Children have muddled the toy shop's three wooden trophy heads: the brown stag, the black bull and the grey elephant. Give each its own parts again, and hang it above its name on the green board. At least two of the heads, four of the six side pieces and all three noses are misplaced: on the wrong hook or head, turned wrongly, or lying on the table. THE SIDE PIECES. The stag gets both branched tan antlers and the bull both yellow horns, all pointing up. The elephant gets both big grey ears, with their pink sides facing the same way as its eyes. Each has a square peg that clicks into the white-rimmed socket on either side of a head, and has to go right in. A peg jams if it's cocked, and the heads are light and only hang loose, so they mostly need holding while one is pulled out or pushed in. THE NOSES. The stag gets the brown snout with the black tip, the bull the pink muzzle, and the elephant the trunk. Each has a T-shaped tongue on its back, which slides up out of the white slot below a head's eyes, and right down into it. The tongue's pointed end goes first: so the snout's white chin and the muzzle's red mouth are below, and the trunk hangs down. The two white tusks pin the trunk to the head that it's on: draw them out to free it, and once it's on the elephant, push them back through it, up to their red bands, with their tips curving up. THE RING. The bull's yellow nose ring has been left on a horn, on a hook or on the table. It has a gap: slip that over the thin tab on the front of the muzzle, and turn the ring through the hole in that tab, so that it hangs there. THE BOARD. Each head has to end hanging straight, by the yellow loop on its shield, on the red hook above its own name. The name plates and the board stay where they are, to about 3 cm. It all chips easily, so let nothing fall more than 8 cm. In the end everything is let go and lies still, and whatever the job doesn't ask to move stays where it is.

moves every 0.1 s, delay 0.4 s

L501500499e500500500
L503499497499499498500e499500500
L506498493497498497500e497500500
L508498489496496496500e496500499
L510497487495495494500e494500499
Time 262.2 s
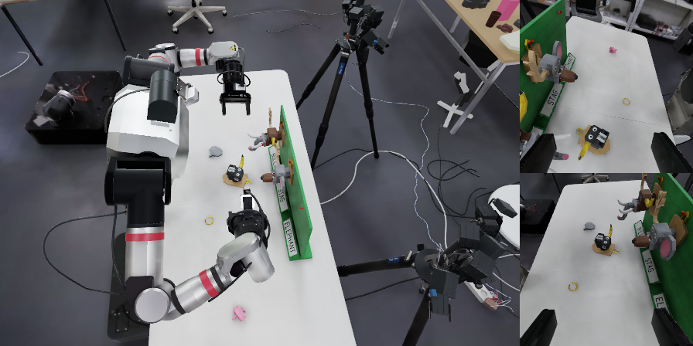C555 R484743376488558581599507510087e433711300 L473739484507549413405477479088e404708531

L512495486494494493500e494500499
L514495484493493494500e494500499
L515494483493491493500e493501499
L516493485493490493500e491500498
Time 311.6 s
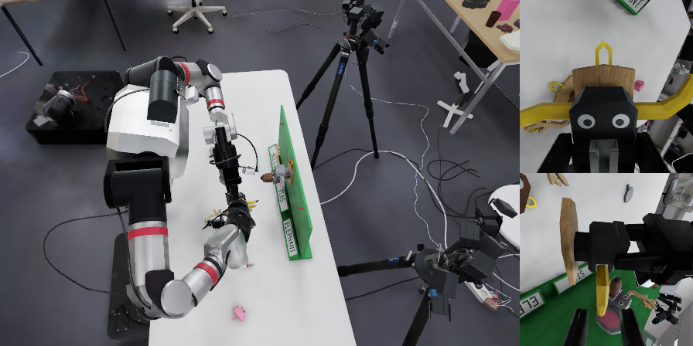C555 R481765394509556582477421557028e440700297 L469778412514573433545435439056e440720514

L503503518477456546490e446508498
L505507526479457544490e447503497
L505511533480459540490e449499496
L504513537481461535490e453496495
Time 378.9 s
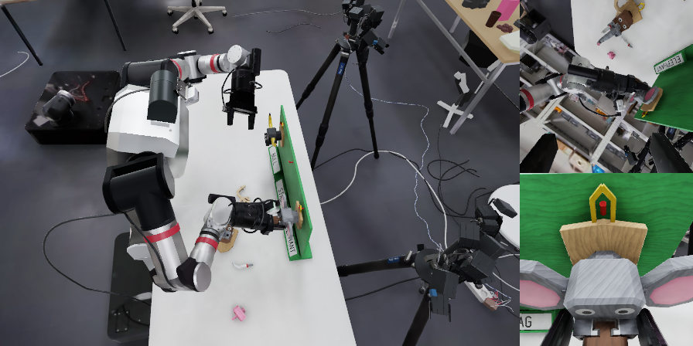C555 R517776386588545511511502401056e444730319 L479723453494554416576557531085e426713527

R502502500
R502501500
R502501501
R501502501
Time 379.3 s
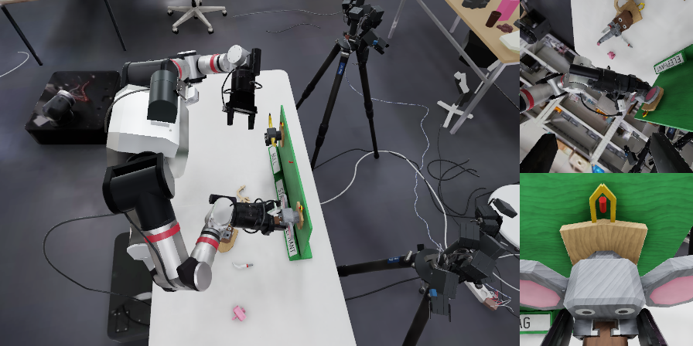C555 R517777386588545511511502401056e444730320 L479723453494554416576557531085e426713527

R501502500
R500503500
R500503500
R500502500
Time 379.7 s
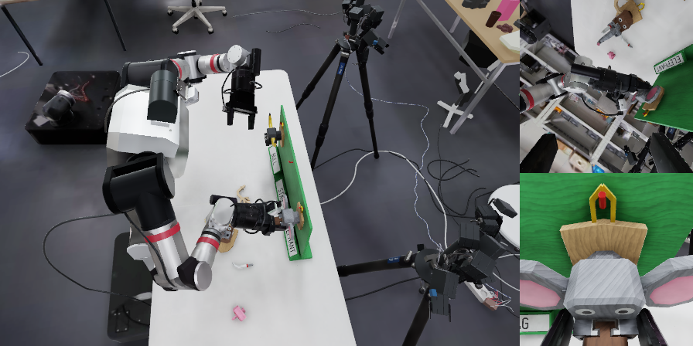C555 R518778386588545511511502401056e444730320 L479723453494554416576557531085e426713527

hold
hold
hold
R499500500500500501514
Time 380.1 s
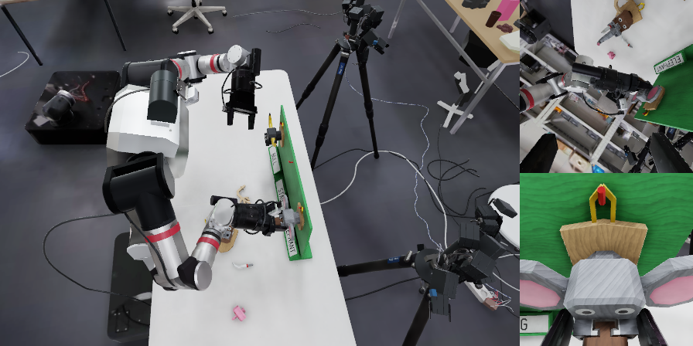C555 R518779386589545511511502401056e444730320 L479723453494554416576557531085e426713527

R499500500499500501514
R500500500499500500511
hold
hold
hold
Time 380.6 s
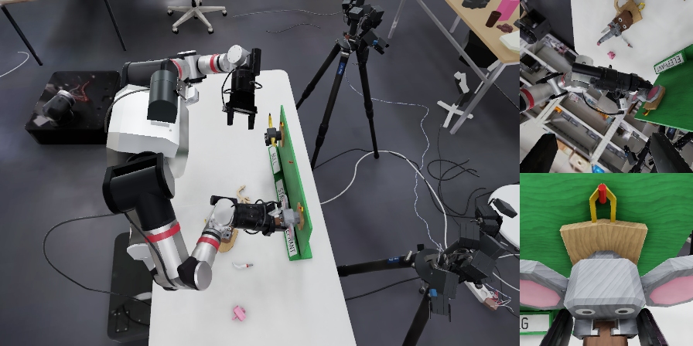C555 R518779386588546511511502401062e444730320 L479723453494554416576557531085e426713527

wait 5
R491499499500500501500e493500497
R470495496499499503500e478500491
R456490493499499504500e466499486
R465491492499500504500e471498489
R485495496e487499495
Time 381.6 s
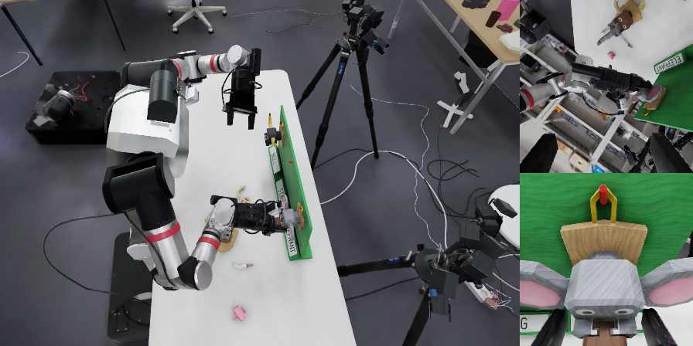C555 R517779386588546511511501401068e443730320 L479723453494554416576557531085e426713527

R498498498
hold
hold
hold
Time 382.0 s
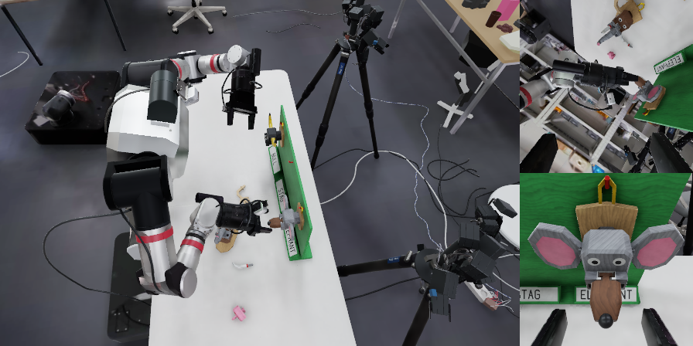C555 R504777385586550511513500401068e434730317 L479723453494554416576557531085e426713527

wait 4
R503502501499501498480
R506505502498501498480
R504506502499501499489
R505504502
R506505502
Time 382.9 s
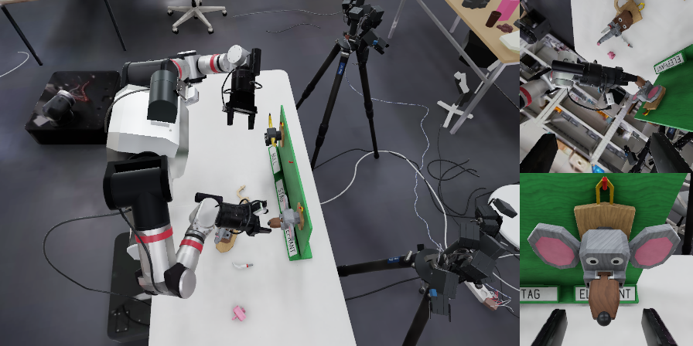C555 R504776384586550510512500401064e433731317 L479723453494554416576557531085e426713527

R506504502
R507504501
R508505502
R506503502
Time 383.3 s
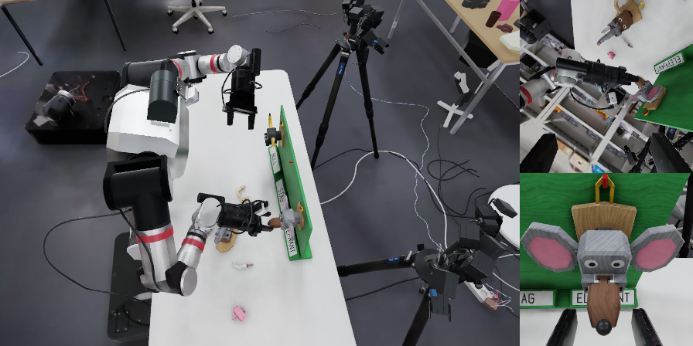C555 R506778384587549509511498401049e434732319 L479723453494554416576557531085e426713527

R506503501
R508505501
R507504501
R505502502
